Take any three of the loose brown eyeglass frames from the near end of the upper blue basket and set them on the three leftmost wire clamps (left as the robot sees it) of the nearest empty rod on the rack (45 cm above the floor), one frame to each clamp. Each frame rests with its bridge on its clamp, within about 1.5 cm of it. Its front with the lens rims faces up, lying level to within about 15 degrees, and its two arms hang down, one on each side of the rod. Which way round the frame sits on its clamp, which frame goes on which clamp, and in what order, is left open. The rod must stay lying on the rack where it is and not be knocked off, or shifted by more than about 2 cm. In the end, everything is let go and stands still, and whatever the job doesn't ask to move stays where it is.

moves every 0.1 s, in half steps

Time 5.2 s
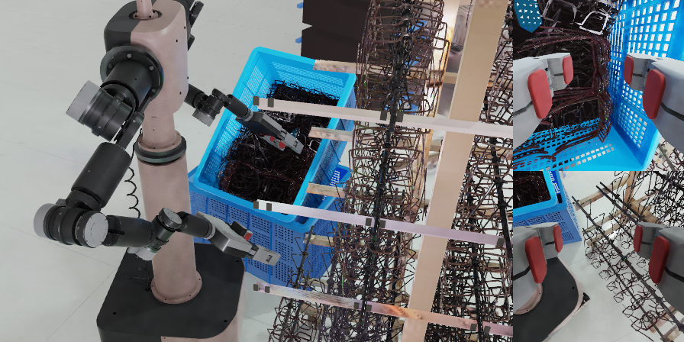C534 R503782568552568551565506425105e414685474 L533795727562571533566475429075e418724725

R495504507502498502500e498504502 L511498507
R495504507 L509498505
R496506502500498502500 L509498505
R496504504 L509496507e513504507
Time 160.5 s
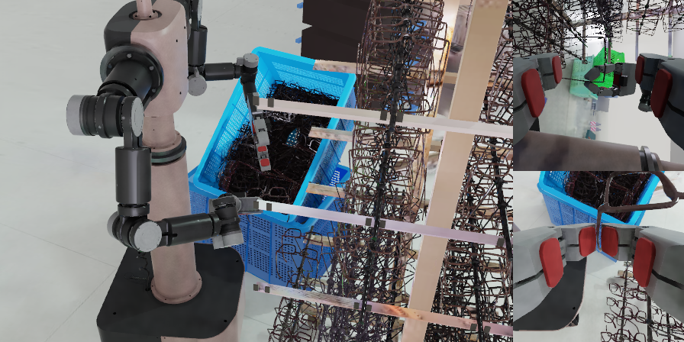C534 R491785617512565575599491492009e434712500 L507763663516522404492403476106e438723739

R510502475498506500500 L499498512
R508500477 L499498508
R508500477498504500500 L498498504
R510502475496506500500
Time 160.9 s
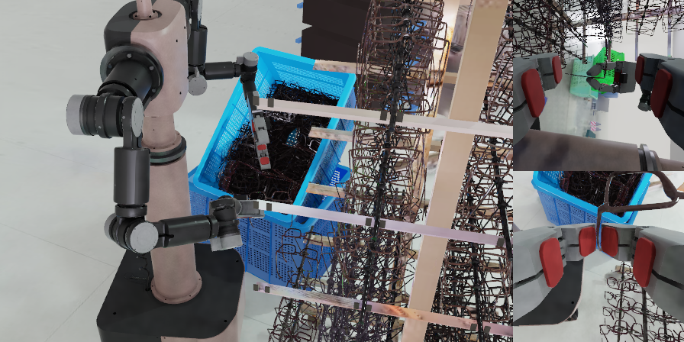C534 R493785611515566573599491488009e433710497 L507763665516522404492403476106e438723740

R508502475498506502500
R509500473498506502500
R509502473496506500500
R510502475
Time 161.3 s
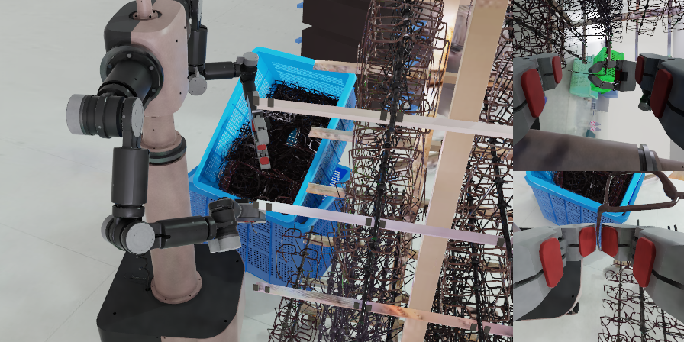C534 R495786606517568571598491484009e432708494 L507763665516522404492403476106e438723740

R507502473498504500500
R508502477498506500500
R508500479498506502500
R508500475498504502500
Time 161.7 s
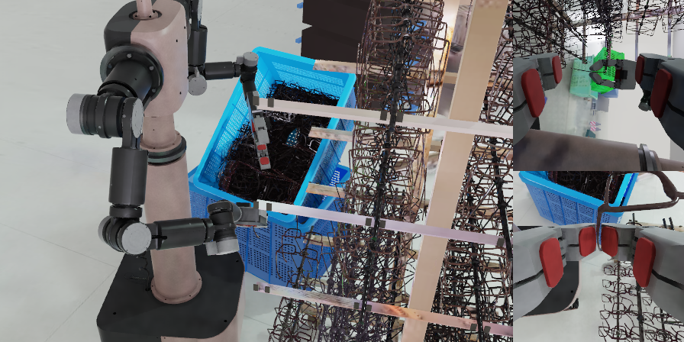C534 R497786601520569570598492480009e430707492 L507763665516522404492403476106e438723740

R507502473496504500500
R509502473496506500500
R509500473498506500500
R509502473498506500500
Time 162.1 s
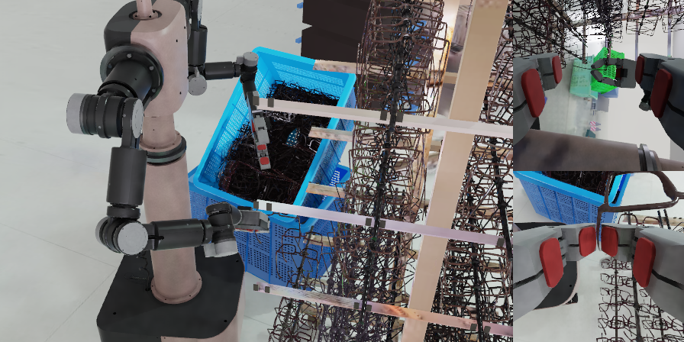C534 R499786595522571567597492477009e429705490 L507763665516522404492403476106e438723740

R508502475498504502500
R506502477498504502500
R510502477498506500500
R510500475498506500500
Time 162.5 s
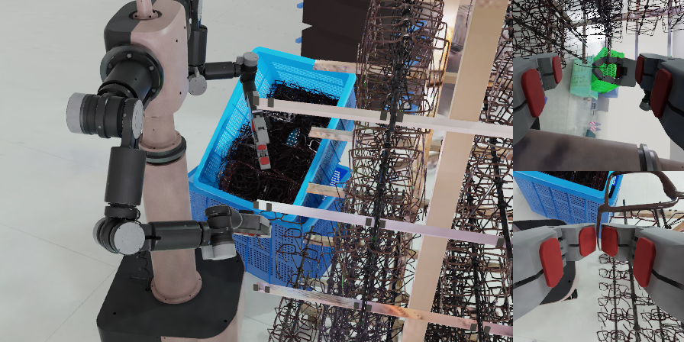C534 R500786590524572565596492474009e428703488 L507763665516522404492403476106e438723740

R509500473496504500500
R509502473496504500500
R510502475498506500500
R507502473498506502500
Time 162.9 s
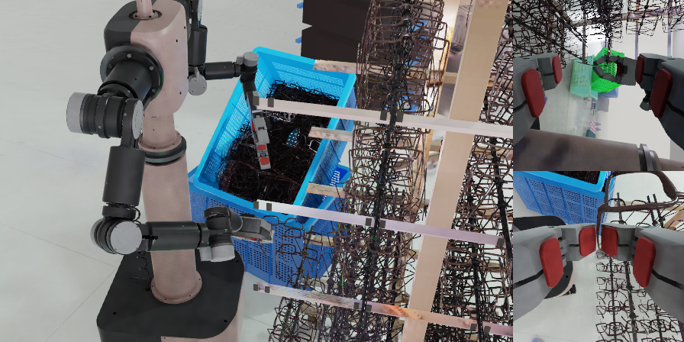C534 R502787584526573563595492470009e427702486 L507763665516522404492403476106e438723740

R507502473498506502500
R508500479
R508504479498504500500
R510508477496506500500
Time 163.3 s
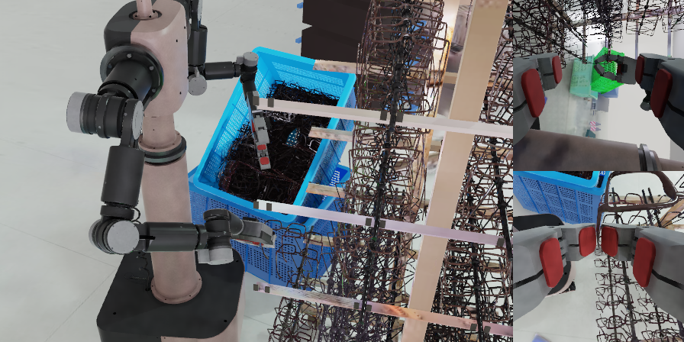C534 R504787580527574562594493467009e426700485 L507763665516522404492403476106e438723740

R506510475
R508510475498504500500
R508510475498506502500
R508508475498504502500
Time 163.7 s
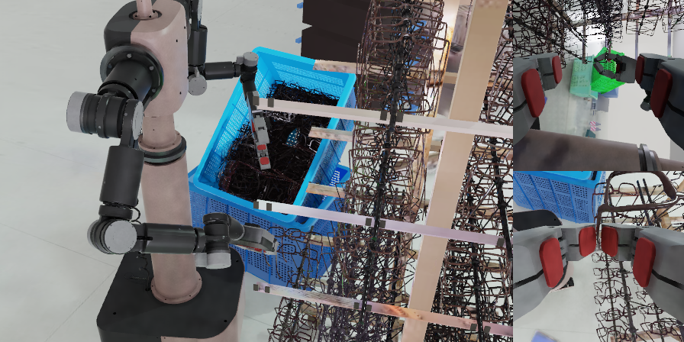C534 R506789574529575559593493463009e425700484 L507763665516522404492403476106e438723740

R506516481498504500500
R505522485
R503524486498502500500
R505524487
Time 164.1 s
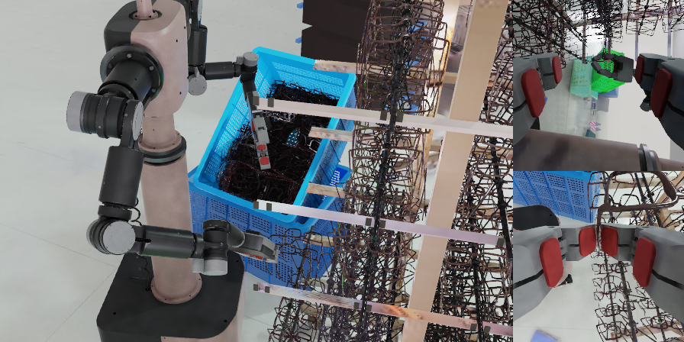C534 R507794570530576557592493461009e424701485 L507763665516522404492403476106e438723740

R505524489500502500500
R503516492
R500516496
R502524496
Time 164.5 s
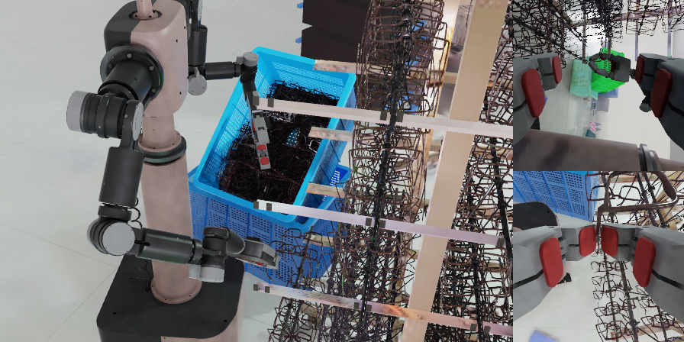C534 R507798569531576557592493461009e423702486 L507763665516522404492403476106e438723740

R502528498
R500528496
R500526496
R500528496
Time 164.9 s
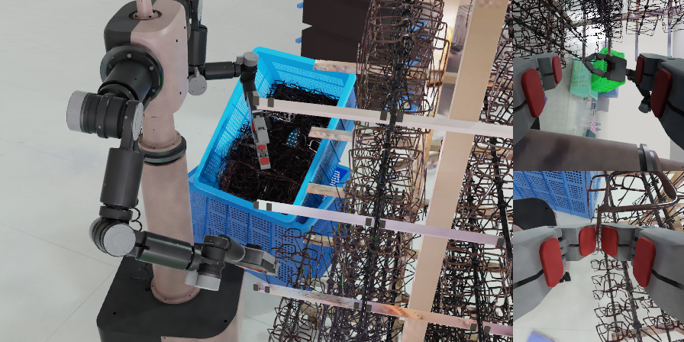C534 R507804568530576557592493461009e423706489 L507763665516522404492403476106e438723740

R502518498
R500518500
R500524500
R502524500
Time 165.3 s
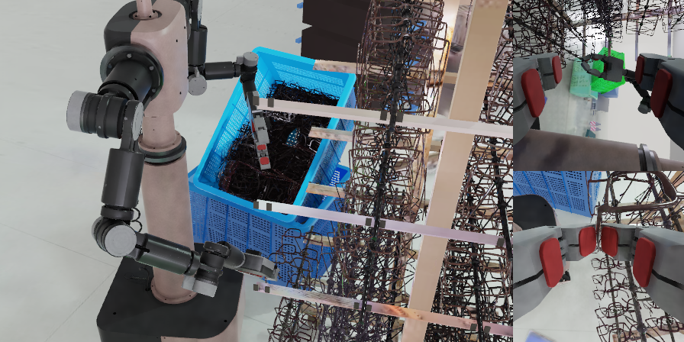C534 R506810568530577557592493461009e423708492 L507763665516522404492403476106e438723740

R502522498
R500520498
R500518500
R502516500
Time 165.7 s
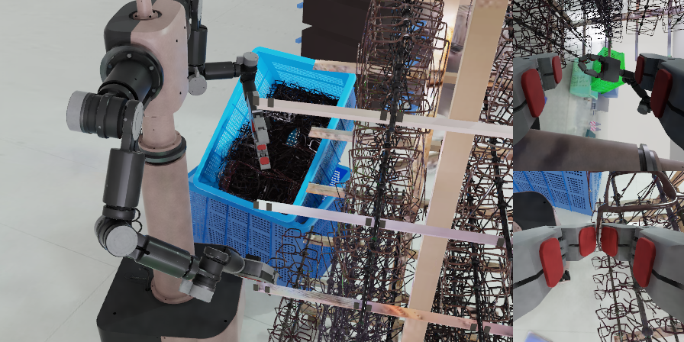C534 R506814568530577557592493461009e423710495 L507763665516522404492403476106e438723740

R502514500
R500508500
R500508504
R503510506
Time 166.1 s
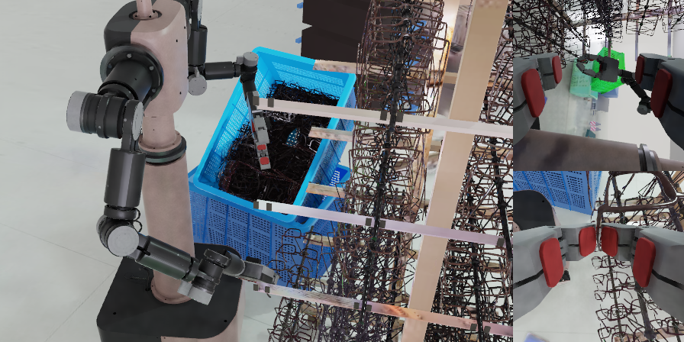C534 R507816568530576557592493460009e423711496 L507763665516522404492403476106e438723740

R503508506
R503506506
R502506504
R502506504
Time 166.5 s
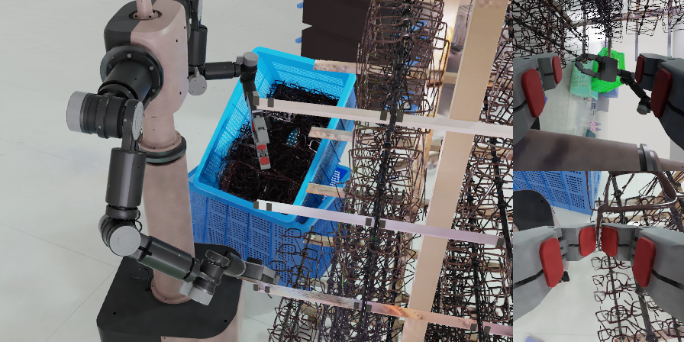C534 R507818569530576557591493460009e424712497 L507763665516522404492403476106e438723740

R502506504
R500506504
R500504504
R502504504
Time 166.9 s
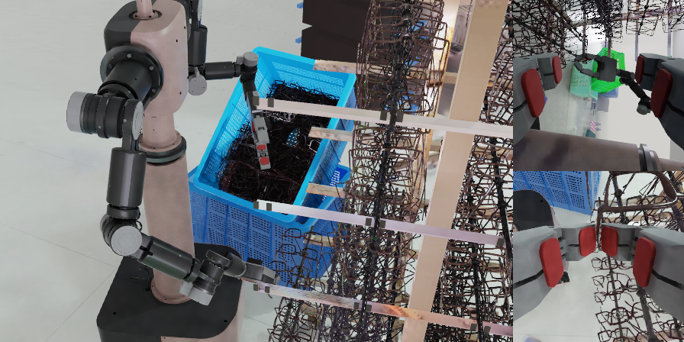C534 R508819569530576557591493460009e424713498 L507763665516522404492403476106e438723740

R502504502
R500502502
R500502502
R502504504
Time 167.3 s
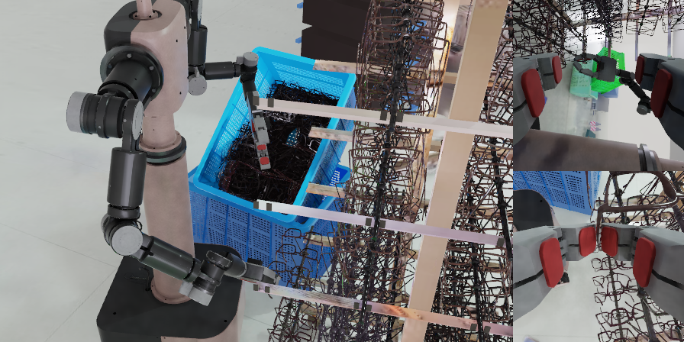C534 R508819570530576557591493460009e425713499 L507763665516522404492403476106e438723740

R502504504
R502504502
R500504502
R500502504
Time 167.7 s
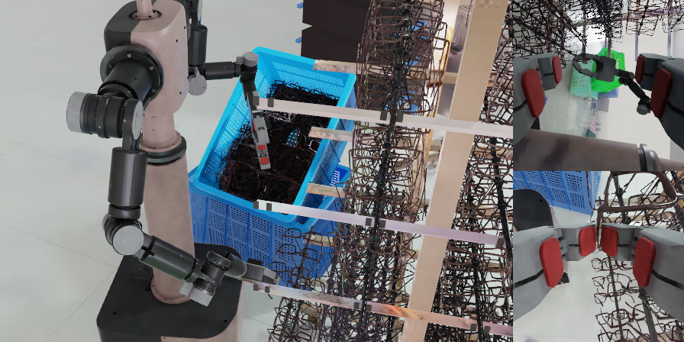C534 R508820571530576557591493460009e425713500 L507763665516522404492403476106e438723740

R500502504
R502502502
hold
hold
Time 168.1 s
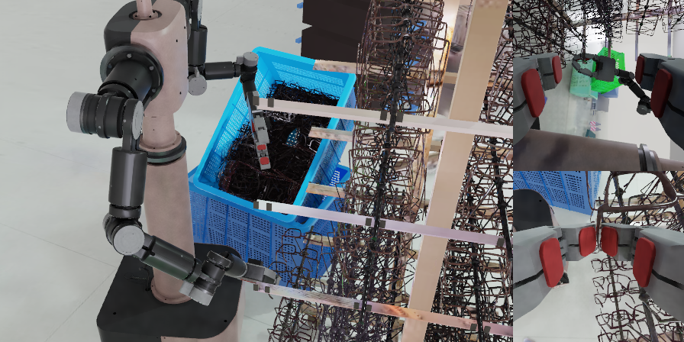C534 R508821571530576557591493460009e426714501 L507763665516522404492403476106e438723740

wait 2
R503506510
R508512519500502502500
R508512523
R508508515
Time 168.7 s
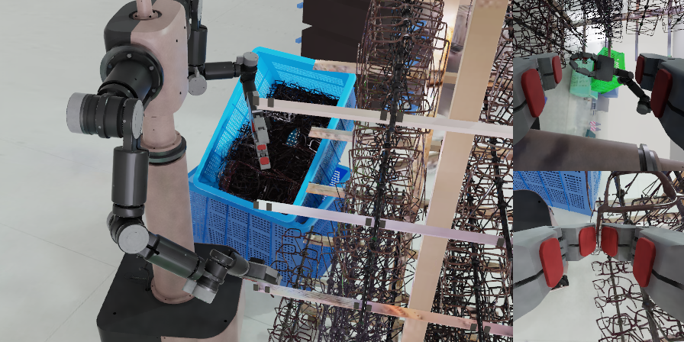C534 R509823574530577557591494460009e428715503 L507763665516522404492403476106e438723740

R506508516
R508510517502502500500
R508510517
R504510516
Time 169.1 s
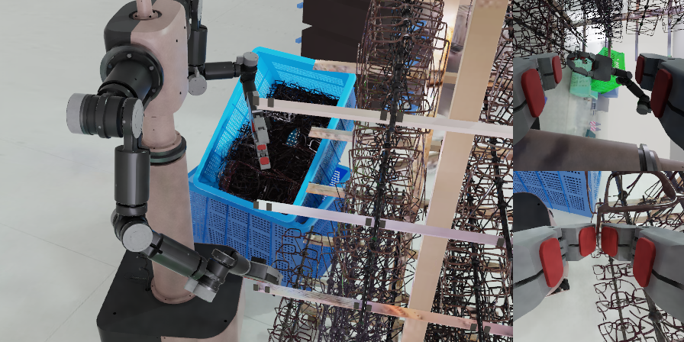C534 R510825578530576557591495459009e429716506 L507763665516522404492403476106e438723740

R505506512
R505506510500502502500
R505506512
R505506512
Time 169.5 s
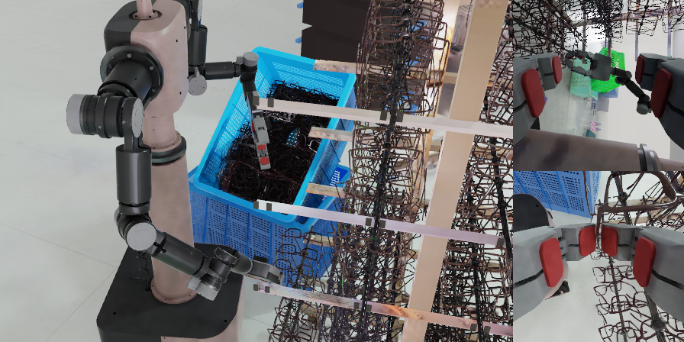C534 R512826580531576557591495458009e431717508 L507763665516522404492403476106e438723740

R505504510
R503504508
R503504508
R503504508
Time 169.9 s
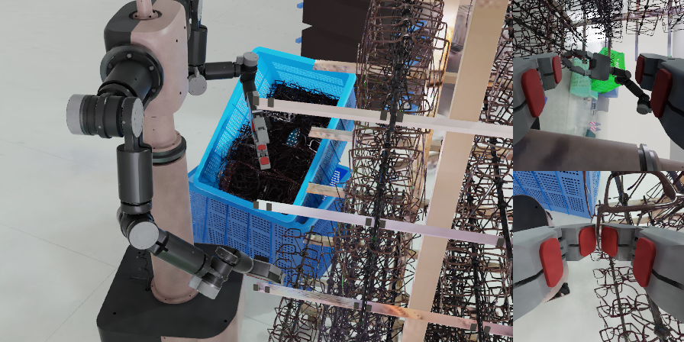C534 R512827582531576557590495458009e432717509 L507763665516522404492403476106e438723740

R503504506
R502502504502502500500
R502500502
R500502502
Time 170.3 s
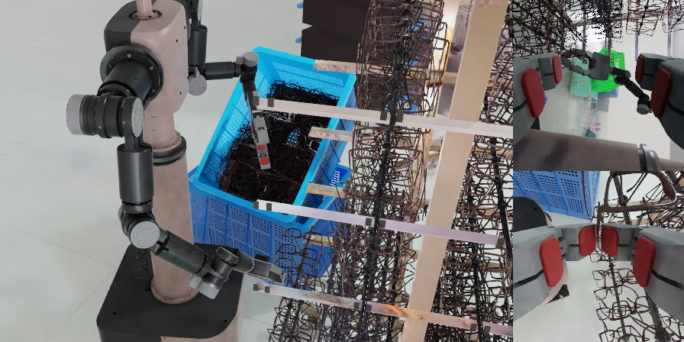C534 R513827583531576557590495457009e432718511 L507763665516522404492403476106e438723740

R500504504
R500504504
R502504504
R502504502
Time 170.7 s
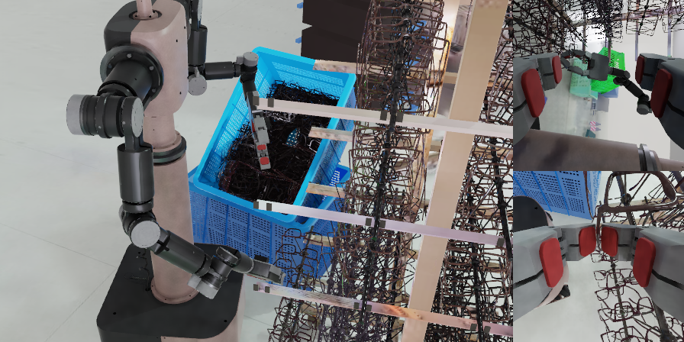C534 R512829584531576557590496457009e432718512 L507763665516522404492403476106e438723740

R500502504
R500502504
R502502502
R502504502
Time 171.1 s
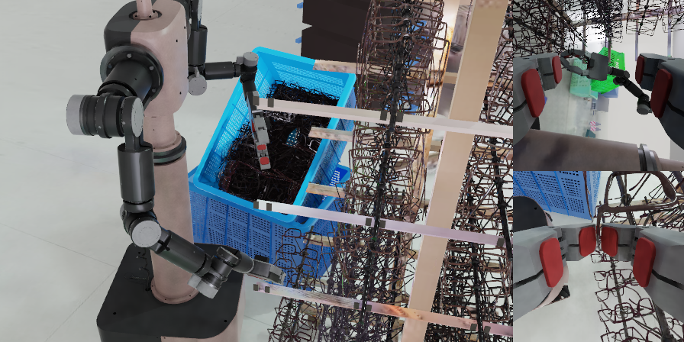C534 R513829584531576557590496457009e433718512 L507763665516522404492403476106e438723740

R502504502
R500502502
R500502502
R500502502
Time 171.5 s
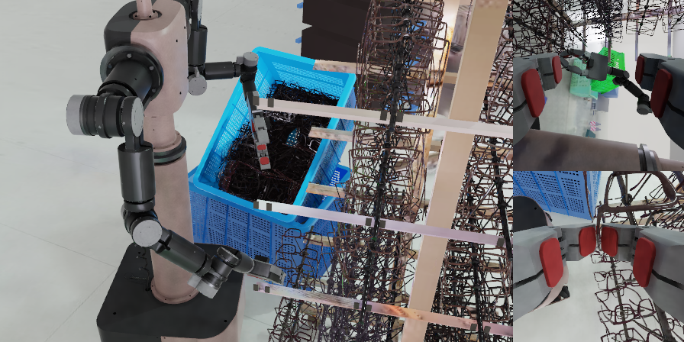C534 R513830585531576557590496457009e433718513 L507763665516522404492403476106e438723740

hold
hold
hold
R500500500500500500519
R502500500500500500519
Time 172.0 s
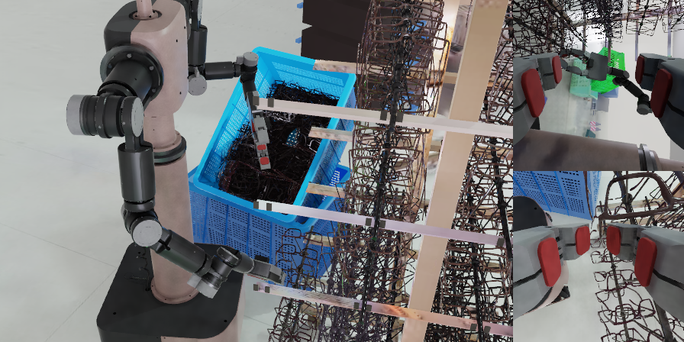C534 R513830585531576557590496457022e433718513 L507763665516522404492403476106e438723740

R500502500500500500505
hold
hold
hold
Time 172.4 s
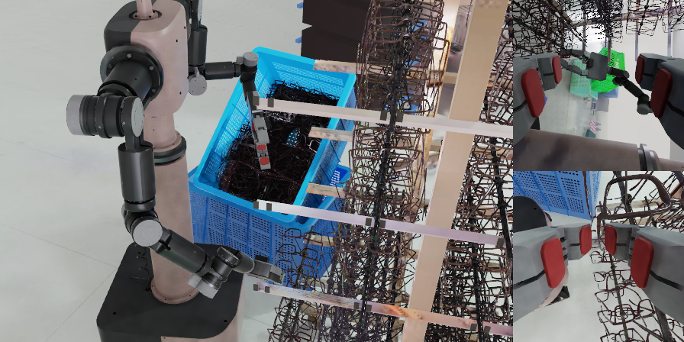C534 R513830585531576557590495457023e433718513 L507763665516522404492403476106e438723740

hold
hold
hold
hold
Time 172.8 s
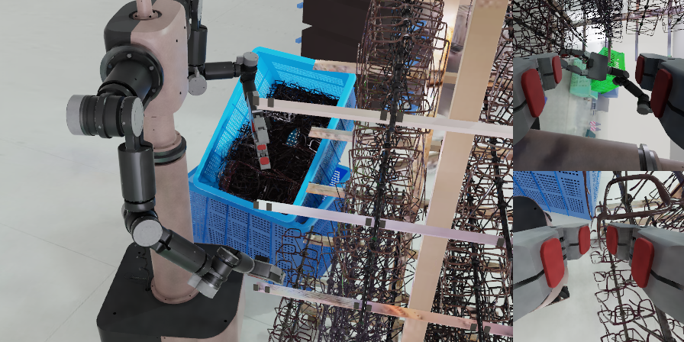C534 R513830585531576557590495457027e433718513 L507763665516522404492403476106e438723740

hold
hold
hold
R500500500500500500505
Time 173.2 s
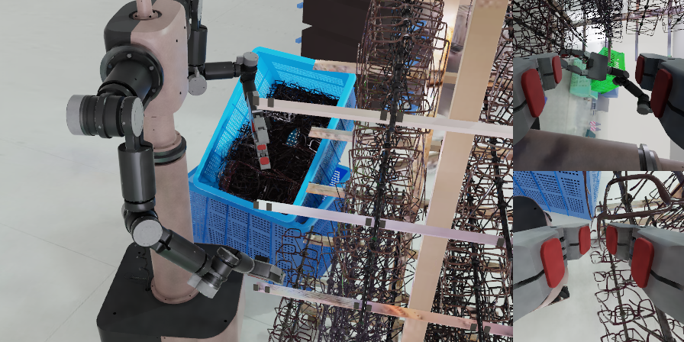C534 R513830585531576557590495457028e433718513 L507763665516522404492403476106e438723740

hold
hold
hold
hold
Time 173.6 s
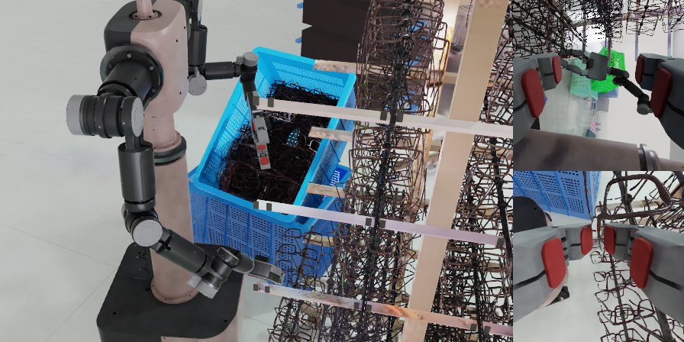C534 R513830585531576557590495457022e433718513 L507763665516522404492403476106e438723740

hold
hold
hold
hold
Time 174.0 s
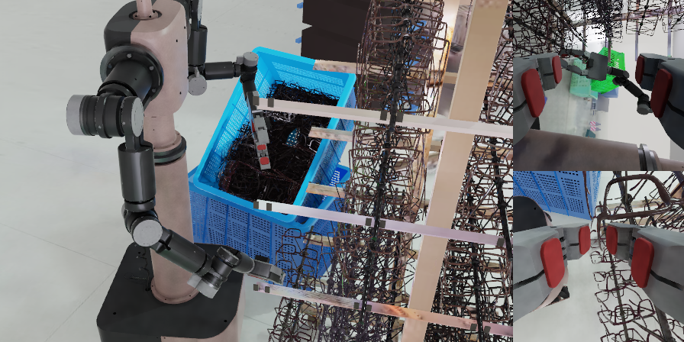C534 R513830585531576557590495457026e433718513 L507763665516522404492403476106e438723740

hold
hold
hold
hold
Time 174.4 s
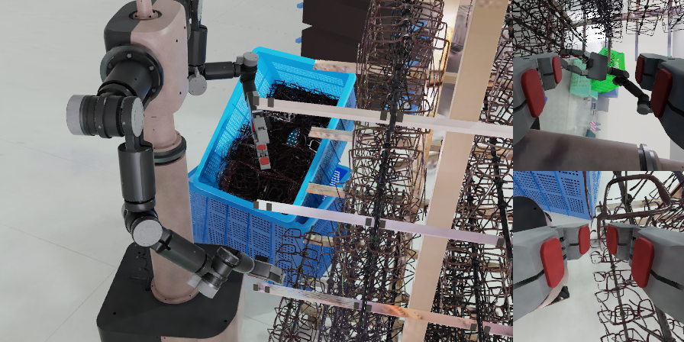C534 R513830585531576557590495457028e433718513 L507763665516522404492403476106e438723740

hold
hold
hold
hold
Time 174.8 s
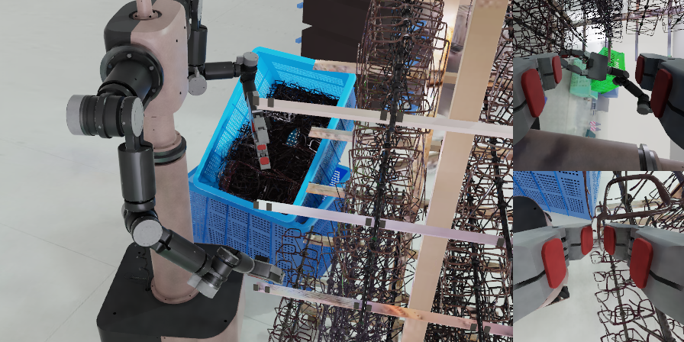C534 R513830585531576557590495457023e433718513 L507763665516522404492403476106e438723740

hold
hold
hold
hold
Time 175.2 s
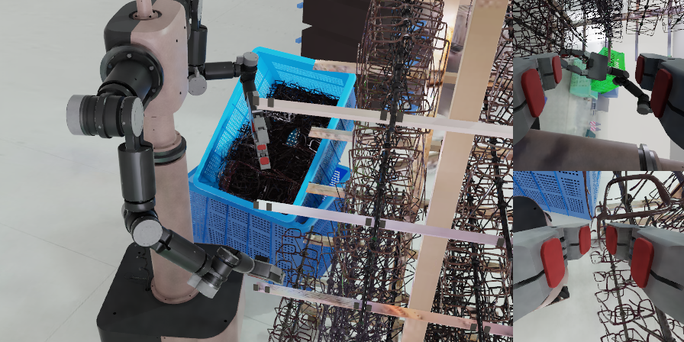C534 R513830585531576557590495457025e433718513 L507763665516522404492403476106e438723740

hold
hold
hold
hold
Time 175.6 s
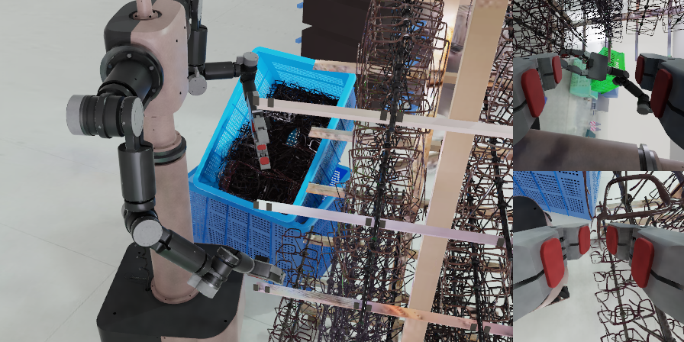C534 R513830585531576557590495457028e433718513 L507763665516522404492403476106e438723740

hold
hold
hold
hold
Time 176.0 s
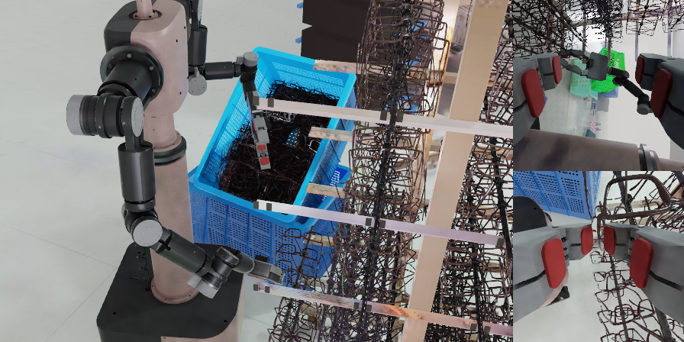C534 R513830585531576557590495457023e433718513 L507763665516522404492403476106e438723740

hold
hold
hold
hold
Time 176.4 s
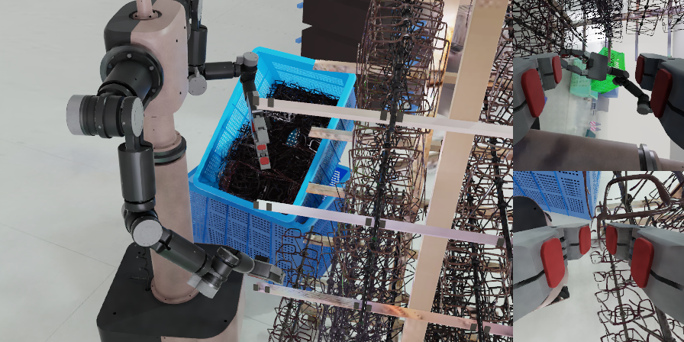C534 R513830585531576557590495457027e433718513 L507763665516522404492403476106e438723740

R497490492
R493482487
R490482483
R490480485
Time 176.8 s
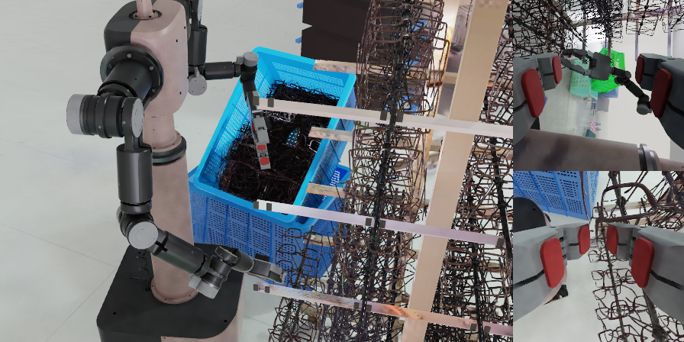C534 R513826582532576557590494457028e431717509 L507763665516522404492403476106e438723740

R488480485
R488482485
R491486487
R489484487
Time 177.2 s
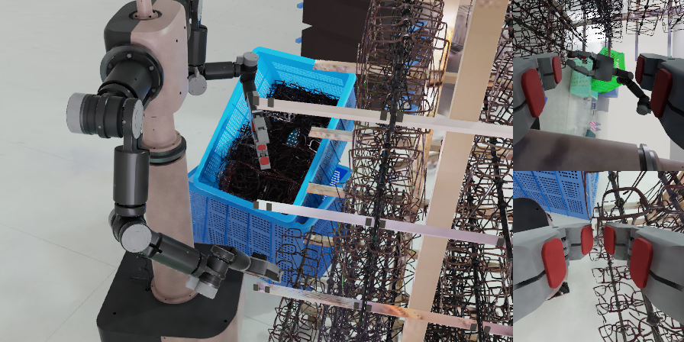C534 R511822580532576557590494457022e428716505 L507763665516522404492403476106e438723740

R485482487
R483482486
R483482486
R485482487
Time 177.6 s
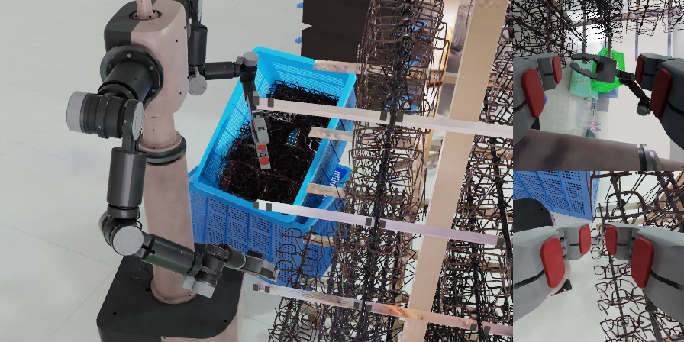C534 R507818577532576557590494457025e424714500 L507763665516522404492403476106e438723740

R487486487
R491494493
R496498498
hold
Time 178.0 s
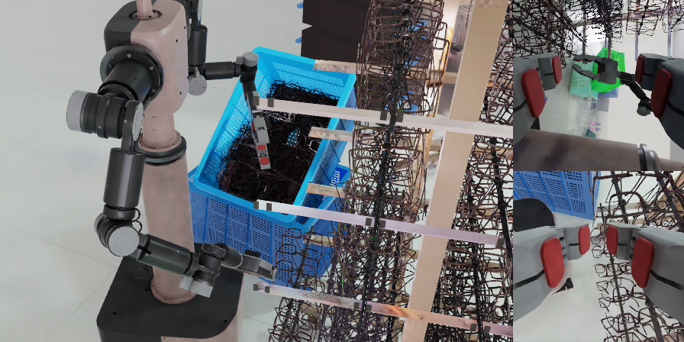C534 R506816576532576557590494457028e423713498 L507763665516522404492403476106e438723740

hold
hold
hold
hold
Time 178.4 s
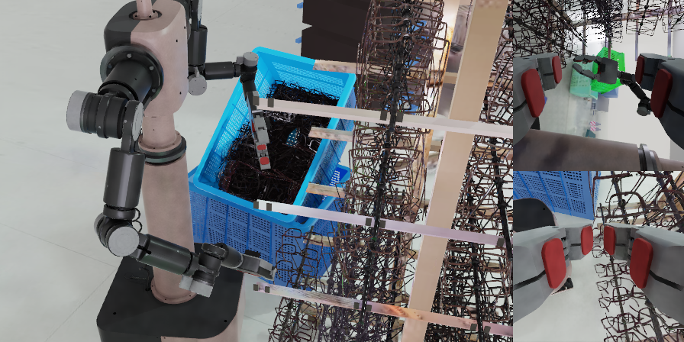C534 R506816576532576557590494457023e422713498 L507763665516522404492403476106e438723740

hold
hold
hold
hold
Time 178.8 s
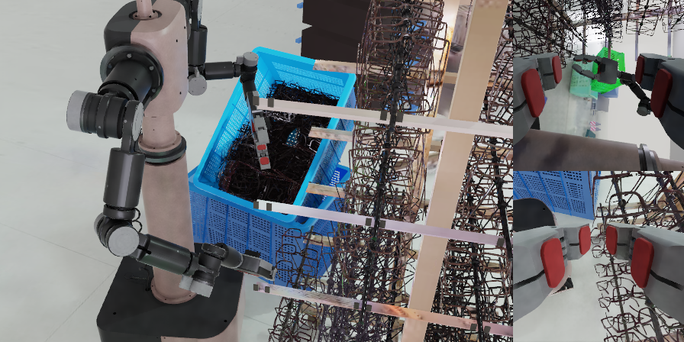C534 R506816576532576557590494457025e422713498 L507763665516522404492403476106e438723740

hold
hold
hold
hold
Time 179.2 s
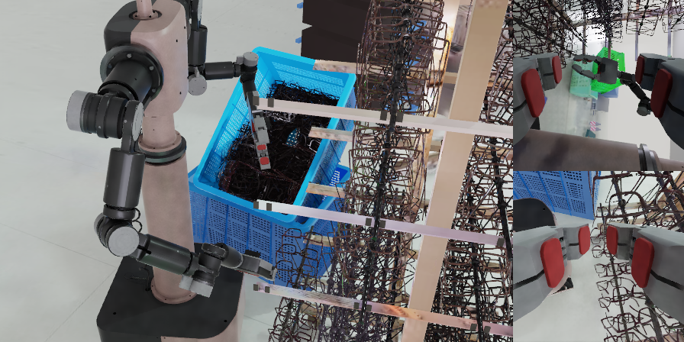C534 R506816576532576557590494457028e422713498 L507763665516522404492403476106e438723740

hold
hold
hold
hold
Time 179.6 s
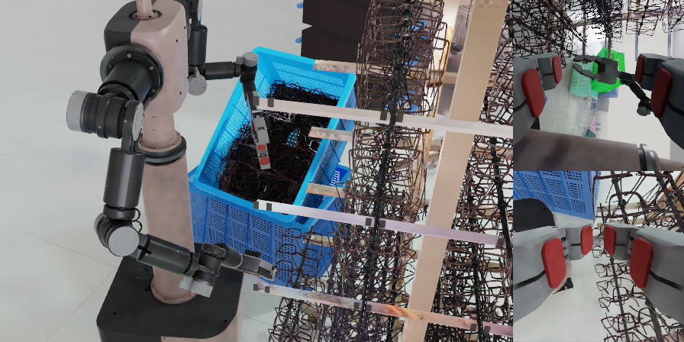C534 R506816576532576557590494457022e422713498 L507763665516522404492403476106e438723740

hold
hold
hold
R497494490502502498540
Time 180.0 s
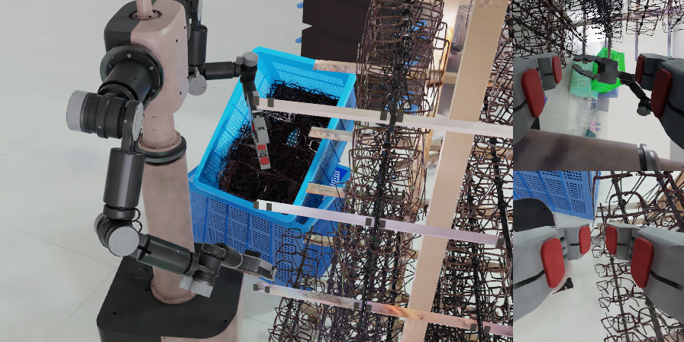C534 R506816576532576557590494457027e422713498 L507763665516522404492403476106e438723740

R492486483506502495540
R490484481505502493540
R490484481505502493540
R493490487504502498521
